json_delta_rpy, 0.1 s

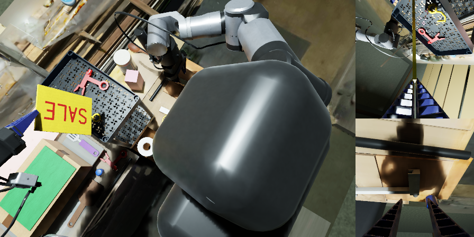R 281 -290 62, -27 0 -96, 9 -100 -2, 49. L 450 111 476, 12 -78 -61, 72 49 -49, 5. Camera 113 25 950, 10 -16 -98, -86 -51 0

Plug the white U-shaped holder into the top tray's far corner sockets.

{"right": {"position": {"x": -0.3, "y": -0.2, "z": -2.5}}, "left": {"grip": 0.00}}
